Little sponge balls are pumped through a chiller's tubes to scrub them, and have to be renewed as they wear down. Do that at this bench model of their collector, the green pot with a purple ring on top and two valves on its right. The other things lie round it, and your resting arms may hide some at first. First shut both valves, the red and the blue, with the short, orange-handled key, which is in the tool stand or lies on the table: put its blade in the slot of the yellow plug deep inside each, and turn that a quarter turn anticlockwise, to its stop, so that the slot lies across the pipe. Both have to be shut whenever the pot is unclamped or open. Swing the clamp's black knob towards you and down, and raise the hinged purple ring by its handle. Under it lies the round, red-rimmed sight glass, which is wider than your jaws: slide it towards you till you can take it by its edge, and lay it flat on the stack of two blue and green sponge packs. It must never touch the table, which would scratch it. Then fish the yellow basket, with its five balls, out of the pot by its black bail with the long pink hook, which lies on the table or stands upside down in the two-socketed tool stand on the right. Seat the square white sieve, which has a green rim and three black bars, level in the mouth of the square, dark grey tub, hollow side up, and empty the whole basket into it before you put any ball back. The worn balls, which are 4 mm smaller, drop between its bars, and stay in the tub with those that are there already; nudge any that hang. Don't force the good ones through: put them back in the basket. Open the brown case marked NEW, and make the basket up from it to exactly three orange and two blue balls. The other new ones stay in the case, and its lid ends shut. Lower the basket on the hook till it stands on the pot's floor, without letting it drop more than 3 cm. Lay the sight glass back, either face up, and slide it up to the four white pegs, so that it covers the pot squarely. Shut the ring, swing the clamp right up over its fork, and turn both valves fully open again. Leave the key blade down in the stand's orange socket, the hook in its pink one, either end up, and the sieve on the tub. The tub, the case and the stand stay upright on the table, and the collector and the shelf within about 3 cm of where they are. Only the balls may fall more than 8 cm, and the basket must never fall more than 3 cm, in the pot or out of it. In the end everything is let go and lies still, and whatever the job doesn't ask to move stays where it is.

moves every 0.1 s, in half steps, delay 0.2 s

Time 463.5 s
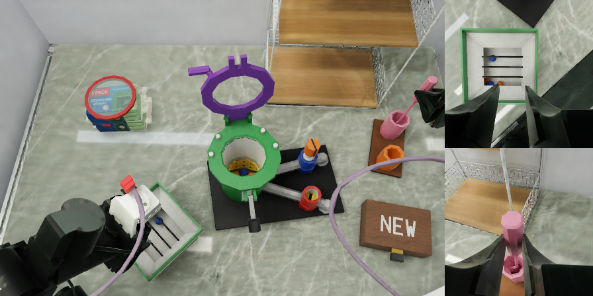C565 R603669364474512596596509525019 L456665285551571548569499427030

R517522511491498511490
R517522511493498511490
R514520507494498506490
R510518503496498504490
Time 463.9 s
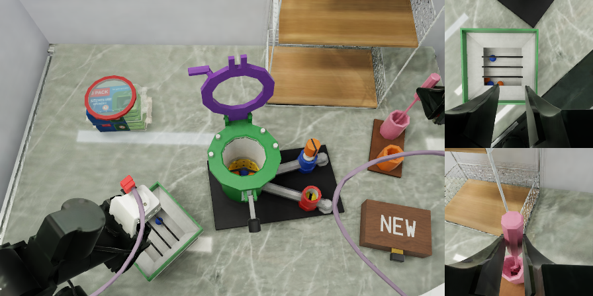C565 R604670366473513595596514525020 L456665285551571548569499427030

R508516501
R506514502
R506514502
R506514502
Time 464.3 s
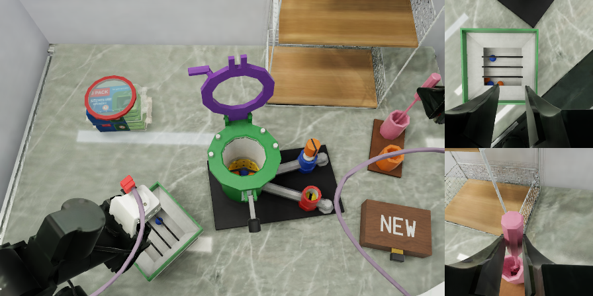C565 R605671366473514595595517525019 L456665285551571548569499427030

R506512502
R504508500
hold
hold
hold
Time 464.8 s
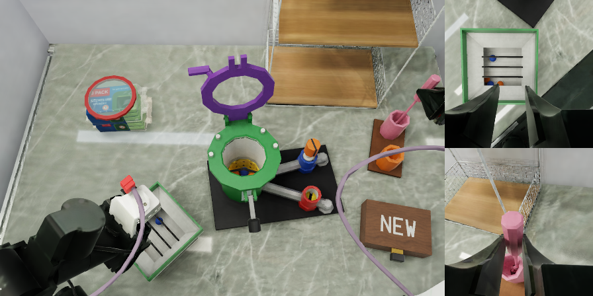C565 R605672367472514595595518526019 L456665285551571548569499427030

R502500500500502500521 L501496516499494484512
R502500500500502500521 L502490532500488470512
R498502500500500500520 L495492548501480460509
R494502498500498500500 L491496553503478456500
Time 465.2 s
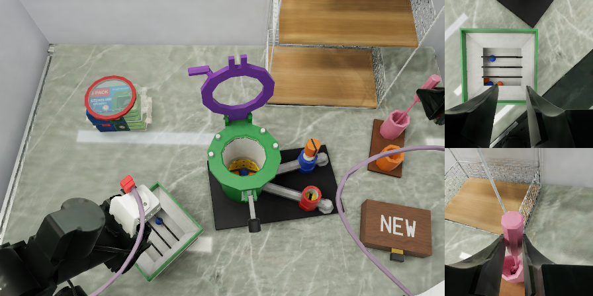C565 R605672367472514595595518526028 L456665286552570549570497429037

R497500480500496500500 L493494549503482454500
R500498464498494502500 L495492550503482454500
R512494441500498500500 L495490550503482452500
R519490421500502498500 L497492550503482452500
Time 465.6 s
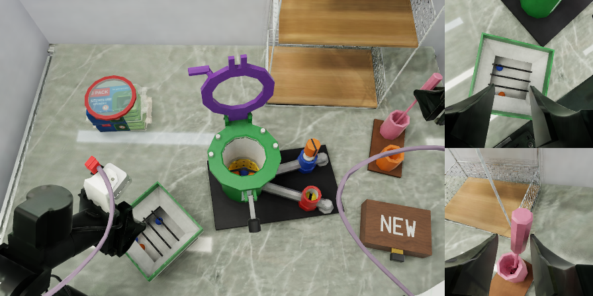C565 R606672366472514595595518526039 L451666294553561559581483444042

R506488433 L493494553503478452500
R491480458 L491490553505476452500
R479486481502494498500 L488488557507474451500
R473500486498492500500 L484488559507472451500
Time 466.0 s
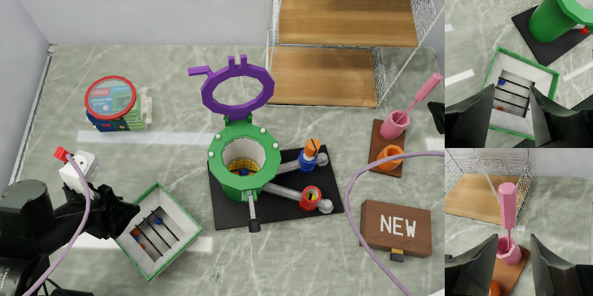C565 R612672358475514596596518522039 L447667302554550567584467457042

R475502488498494500500 L480488559505470452500
R475502488498494500500 L480486561507470451500
R479502489 L478490562505468452500
R485496491 L476496562505466452500
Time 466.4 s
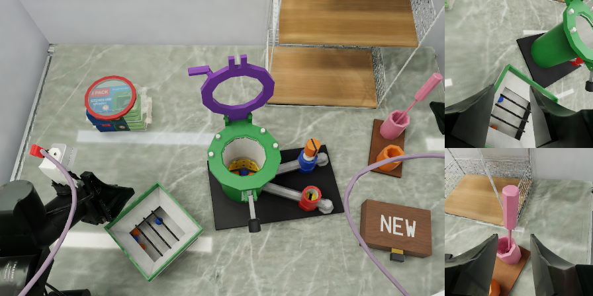C565 R612671357474514596596518523039 L442668310550539577582449472042

R492496497 L474498562507466451500
R494498498 L470496564509464453500
R496504500 L464498566509460453500
R498504500 L460496569511458453500
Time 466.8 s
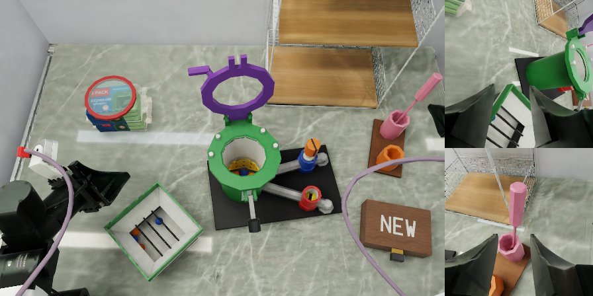C565 R610670356473514595595517524039 L439671318544531584572432487042

L458496567511456453500
L456494565513456455500
L456486565515456455500
L456486565517456455500
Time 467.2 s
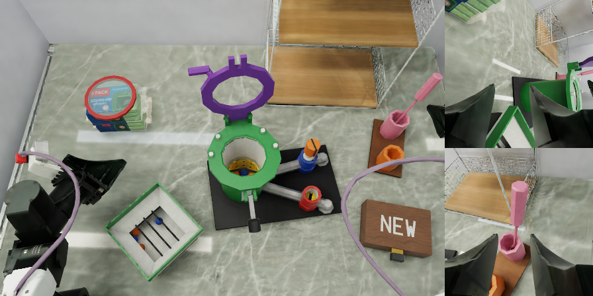C565 R610671356473514595595518525039 L435677327535526590556417502042

L458488563517458455500
L458486561517458455500
L462484559519458455500
L464480556519458455500
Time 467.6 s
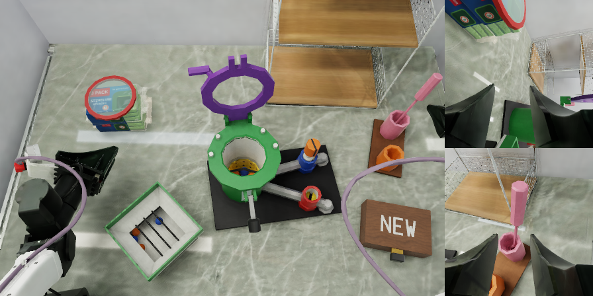C565 R610671356473514595595518525039 L429682336520522595537408514042

L467486554517462457500
L471488548513466461500
L477482542514472467500
L485472543515480477500
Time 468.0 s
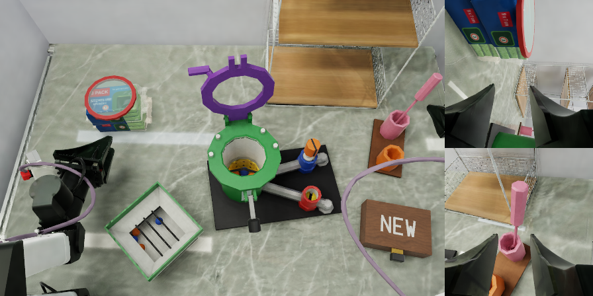C565 R610671356473514595595518525039 L425687343507521598514403520042

L489462545517488487500
L493466543516492493500
L494474534512496495500
L498480530510496497500
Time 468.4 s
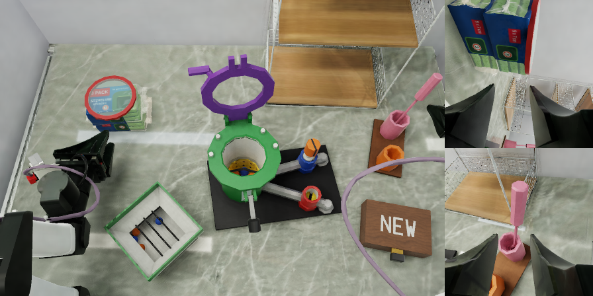C565 R610671356473514595595518525039 L423688348500520598502402520042

L500482528508498497500
L500482528508498499500
L500482526508498499500
L501484520508498499500
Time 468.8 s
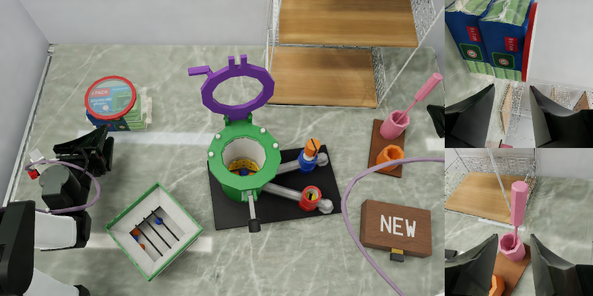C565 R610671356473514595595518525039 L422688351499519598499402519042

L501484514508498499500
L501482512508498501500
L501480510508498501500
L501480510508498501500
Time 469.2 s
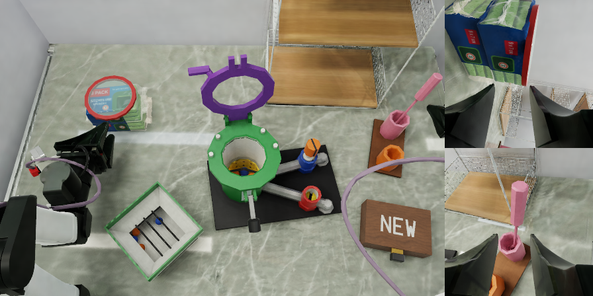C565 R610671356473514595595518525039 L422689353499519598499402519042

L501482510508500501500
L501486508
L498494504
hold
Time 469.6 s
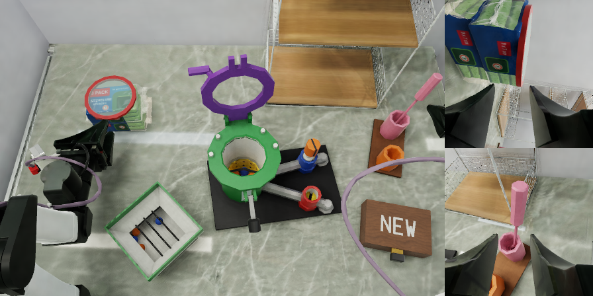C565 R610671356473514595595518525039 L423687354499516599499401516042

hold
hold
L500504498
hold
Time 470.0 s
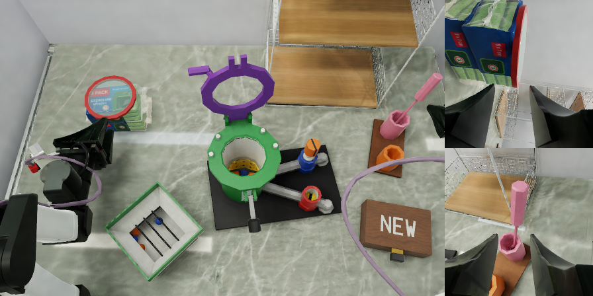C565 R610671356473514595595518525039 L423686354499515599499401515042

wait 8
L499496508502500500500
L499490518504500500500
L498486526508500499500
L498480532512500501500
L500480530512500501500
L500484524512500501500
L501486522510500499500
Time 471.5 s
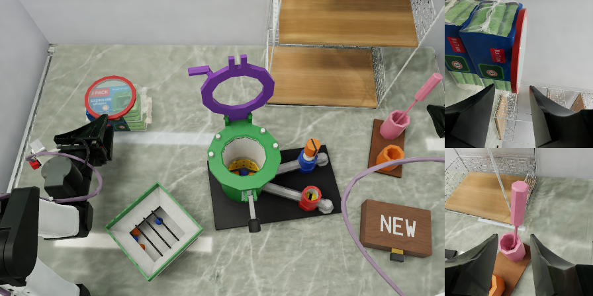C565 R610671356473514595595518525039 L422686357499514599499401514042

L501490522510500499500
L501492522508500499500
L501488518508500499500
L501486512508500499500
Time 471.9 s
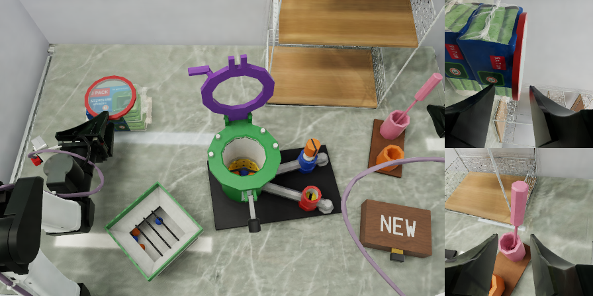C565 R610671356473514595595518525039 L422687359499512599499401512042

L503482508508500499500
L502484506506500500500
L502486506
L502486506
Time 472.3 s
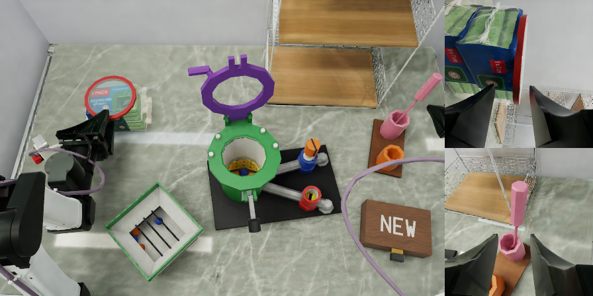C565 R610671356473514595595518525039 L422687361499511599499401511042

L502486506
L502488504
L502492502
L502494500
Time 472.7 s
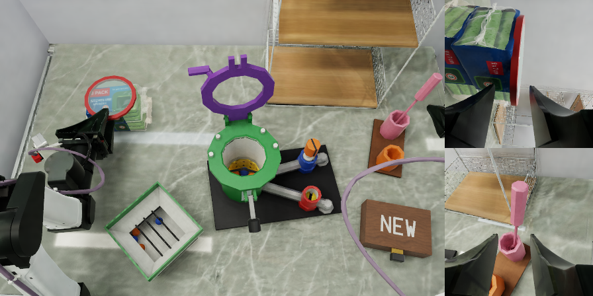C565 R610671356473514595595518525039 L422686361499510599500401510042

L500496500
hold
L500496500
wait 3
L500496500502500500460
L500496500502500500460
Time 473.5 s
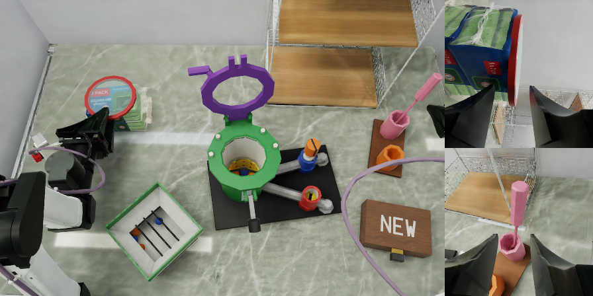C565 R610671356473514595595518525039 L422686361499510600499400510042

L500498500502500500471
L500508498498500500493
L500508498498500500493
L500506498498500500493
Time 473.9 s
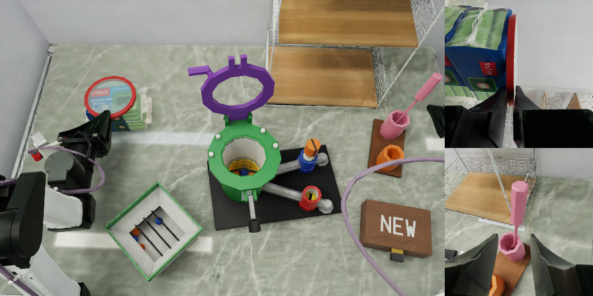C565 R610671356473514595595518525039 L422685362498508600499400508008

L500506498
L500506498
L500506498
L500506498
L500506498
L500506498
L500506498
L500506498
L500506498
L500506498
L500506498
L500506498
L500506498
L500506498
L500504498
L500504498
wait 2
L500502500494500500493
L500500498490500501493
L500466500494500500493
L500434500500500500493
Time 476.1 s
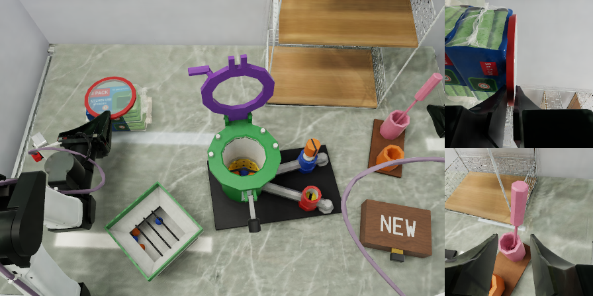C565 R610671356473514595595518525039 L422685361498508600499400508008

L500438502
L500444506506500502493
L501456510508500501493
L499458512510500501493
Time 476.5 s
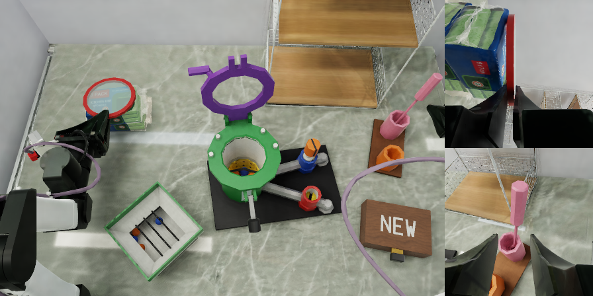C565 R610671356473514595595518525039 L422682360498514599499401514008

L499454512512500501493
L499454512512500501493
L499454512512500501493
L499456512514500501493
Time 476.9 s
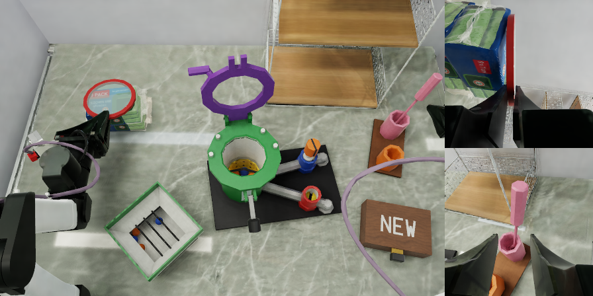C565 R610671356473514595595518525039 L422682360498515599499401515008

L501460510514500501493
L500470506512500501493
L500476502510500499493
L500480502510500499493
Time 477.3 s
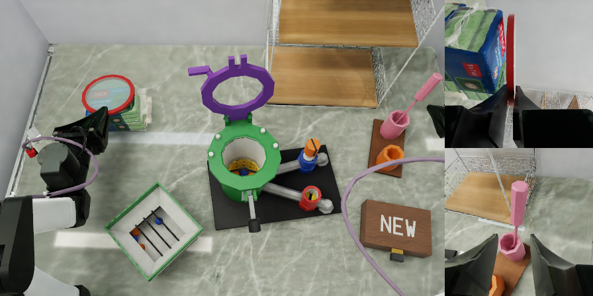C565 R610671356473514595595518525039 L422680361498514599499401513008

L500482502508500499493
L500486502506500500493
L500492500
hold
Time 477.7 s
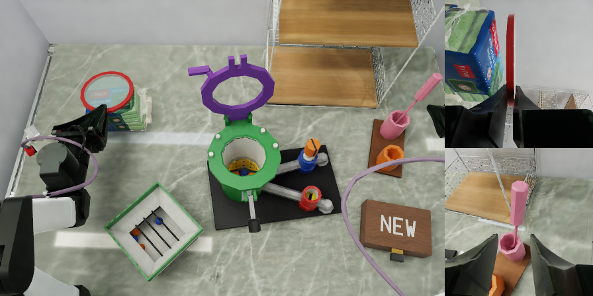C565 R610671356473514595595518525039 L422677361498510600500400510008

hold
hold
hold
hold
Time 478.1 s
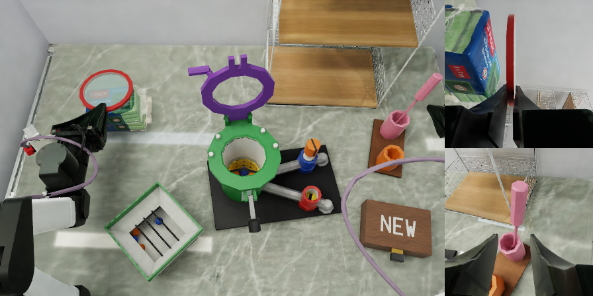C565 R610671356473514595595518525039 L422677361498509600500400509008

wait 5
L516502475496504500493
L535500452492506499493
L535502450492506499493
L542508435488508499493
L540522433484508499493
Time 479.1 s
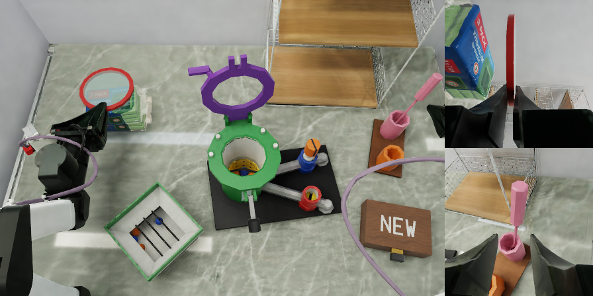C565 R610671356473514595595517525039 L425672359500506600500400506008

L532540438480506501493
L540536433480506501493
L542534433480506501493
L534542442480504501493
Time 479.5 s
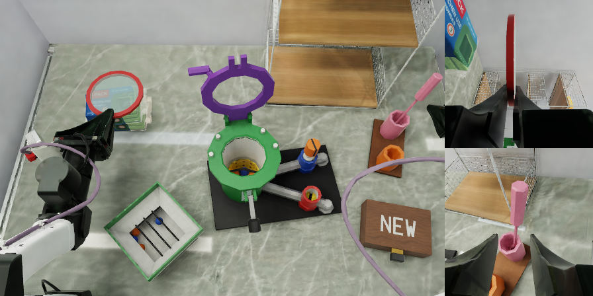C565 R610671356473514595595517525039 L432666351505503600500400503008

L538540439480506501493
L540544441478506503493
L535556450476504504493
L545554445478508505493
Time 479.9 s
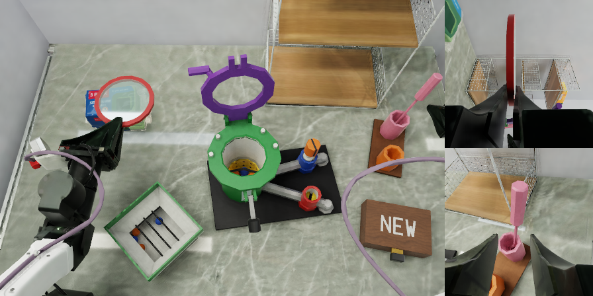C565 R610671356473514595595517525039 L440661341511501599500400501008

L545556449478508505493
L539564455474506508493
L547556453478508507493
L549552455480508507493
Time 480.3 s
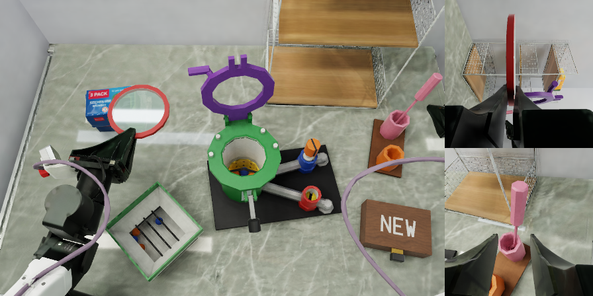C565 R610671356473514595595517525039 L448658334518501598499400501008

L542554463480506507493
L548548461482508507493
L546544461485506509493
L542542467487504509493
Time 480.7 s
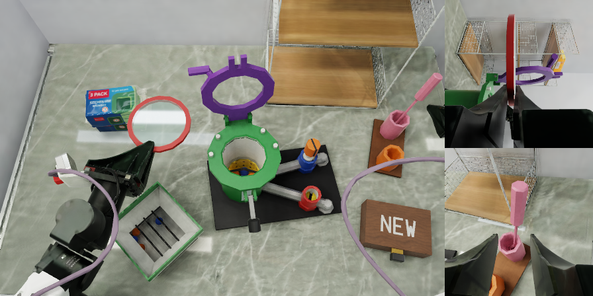C565 R610671356473514595595517525039 L457656326526501597499400501008

L548528465490506507493
L548518467492504505493
L544514471494502504493
L554508468494508504493
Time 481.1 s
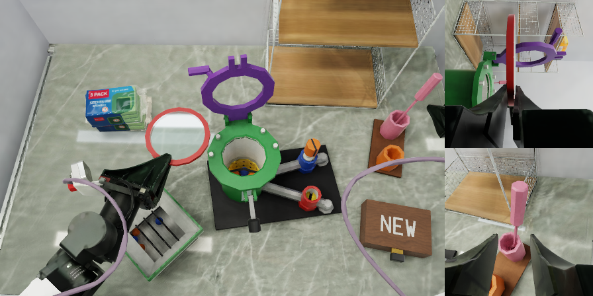C565 R610671356473514595595517525039 L466656319533501594499400502008

L558504472496510502493
L561504476496510502493
L573514477496514504493
L579516481498516504493
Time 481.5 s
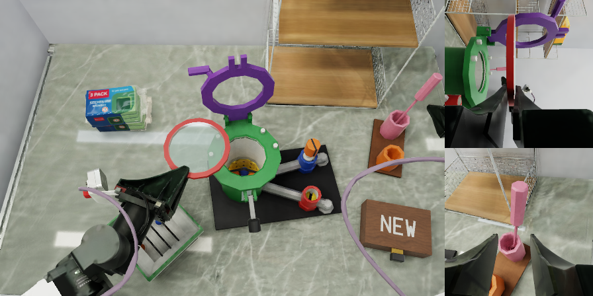C565 R610671356473514595595517525039 L475654312540501592498400502008

L571510487498514502493
L571510489500512500493
L564508492502510498493
L560510494502510498493
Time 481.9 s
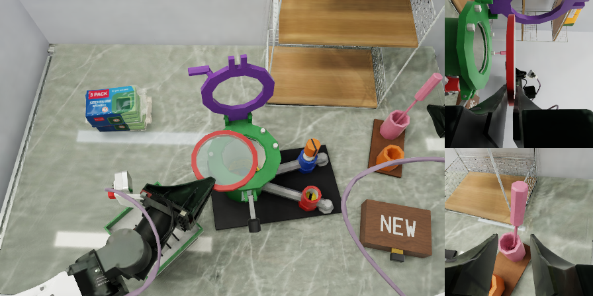C565 R610671356473514595595517525039 L487656308549503587501400504008

L546512497502508500493
L528516500
L518518501500502500493
L514526501
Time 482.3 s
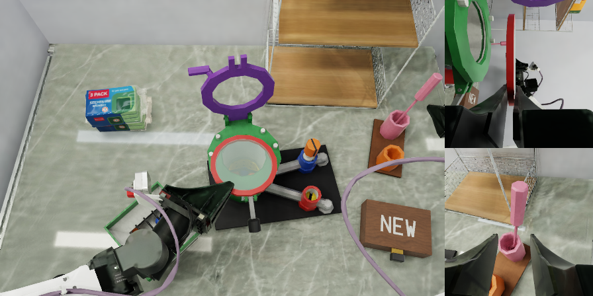C565 R610671356473514595595517525039 L494658306553503585500400503008

L512534501498502506493
L510540499497502508493
L508546499497502510493
L508550497495502510493
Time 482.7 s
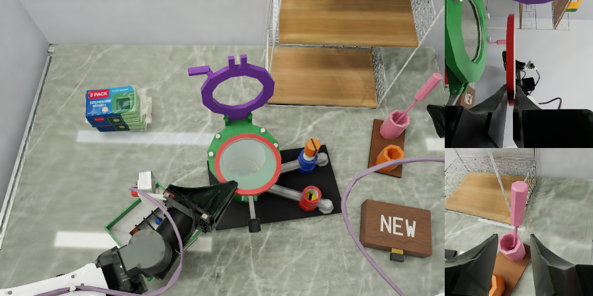C565 R610671356473514595595517525039 L496658307554501584498400502008

L506552498495502512493
L504550498495502512493
L502546496495502510493
L502544496497502510493
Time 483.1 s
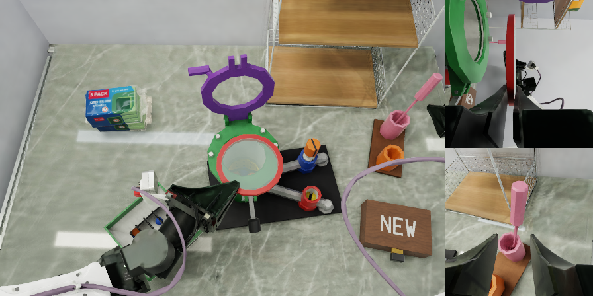C565 R610671356473514595595517525039 L497659307554501584498400502008

L502546496495500512493
L502546496495502512493
L500546496495500512493
L496534498497500510493
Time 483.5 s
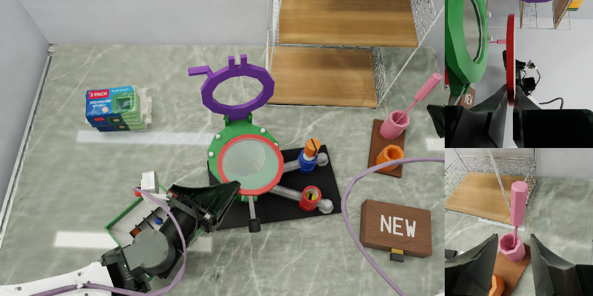C565 R610671356473514595595517525039 L497659307554501584498400502008

L498518500
hold
hold
hold
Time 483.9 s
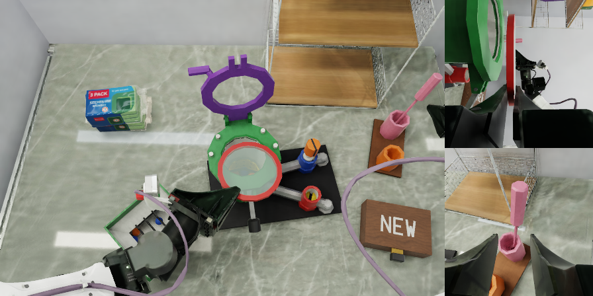C565 R610671356473514595595517525039 L497665306554505584503400504008

L500498502502500498493
L500498500504500496493
L498504500504500494493
L496510500
L496512498
L496508500
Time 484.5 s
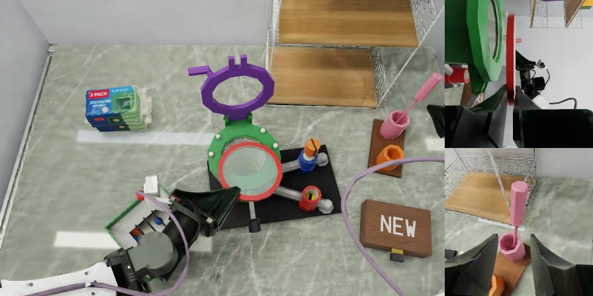C565 R610671356473514595595517525039 L497665306554504584502400504008

L496506500502502496493
L496508500500502498493
L496514500
L496514500
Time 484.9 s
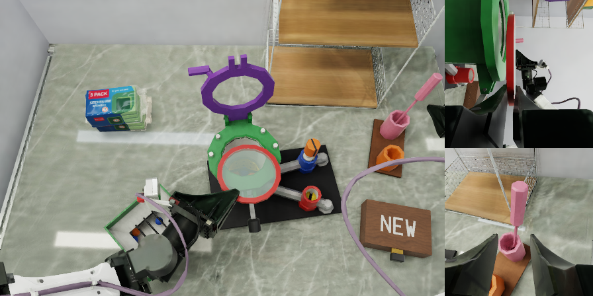C565 R610671356473514595595517525039 L497668306554504584502400503008

L498512500
L498506500
L498504500
L498504502
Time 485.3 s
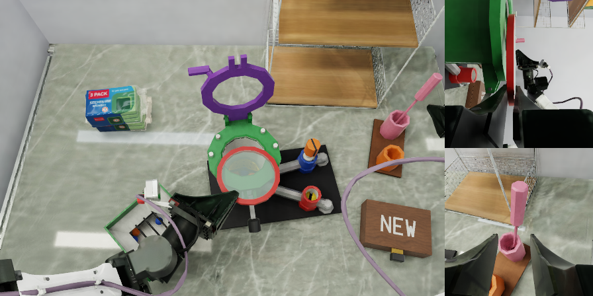C565 R610671356473514595595517525039 L496669306555504584502400503008

L498504502
hold
hold
L498504502
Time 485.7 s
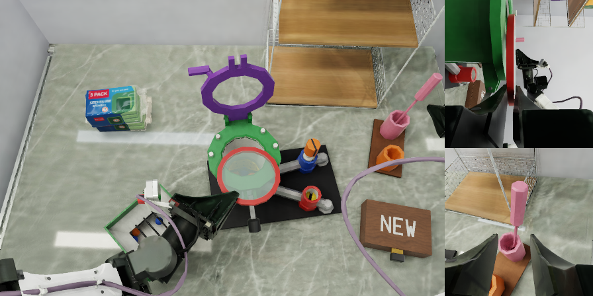C565 R610671356473514595595517525039 L496669306555504583502400503008

L498504502
hold
hold
hold
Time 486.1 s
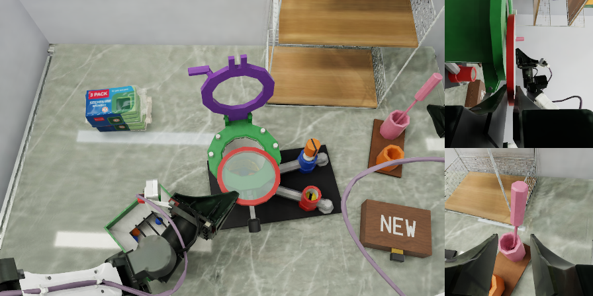C565 R610671356473514595595517525039 L496669306556503583501400503008

hold
L498506500
L498508500
L498508500
L498508500
L500508500
L500508500
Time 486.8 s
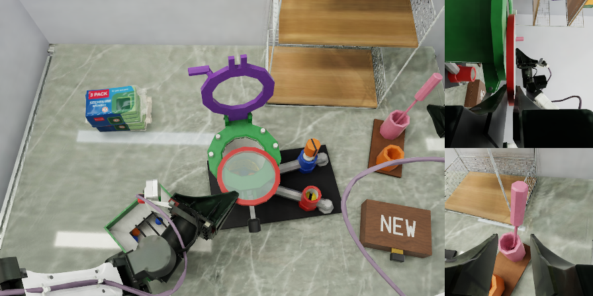C565 R610671356473514595595517525039 L496670306556503583501400503008

L500506500
L500506500
L500506500
L500506500
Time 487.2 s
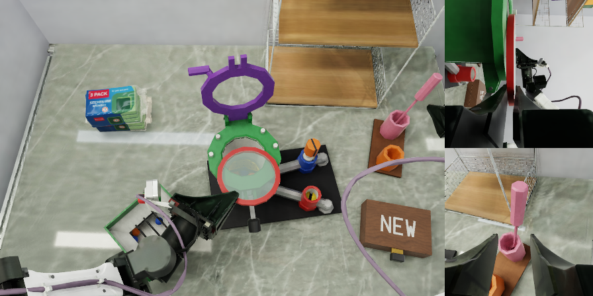C565 R610671356473514595595517525039 L496670306556503583500400503008

L500506500
L500506500
L500506500
L500506500
L500506500
L500506500
L500506500
L500506500
L500506500
L500506500
L500506500
L500506500
L500506500
L500506500
L500506500
L500506500
L500506500
L500504500498500502525
L500502500498500502525
L500498500500500500522
L500484500
L500476500503500492500
L500476500505500490500
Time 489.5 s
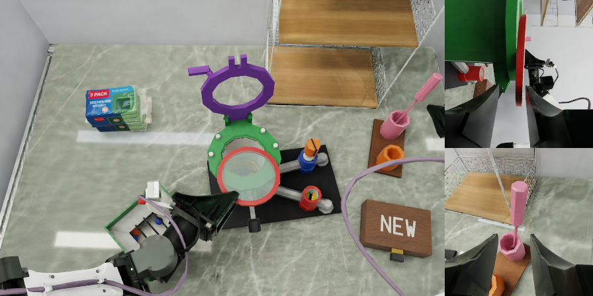C565 R610671356473514595595517525039 L496673306555507583505400505031

L498482504504498494500
L494490506502494496500
L486492493500494498500
L479492483498494500500
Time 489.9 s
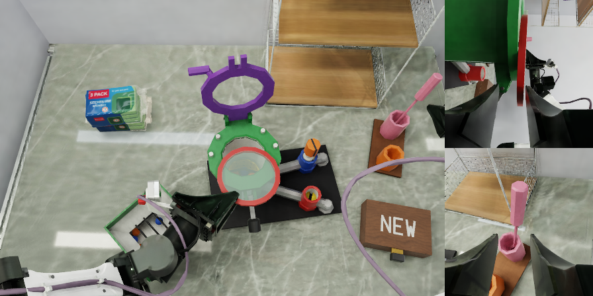C565 R610671356473514595595517525039 L496673306555508583505400506031

L475492480496494500500
L478492473
L486494475496500498500
L490500477
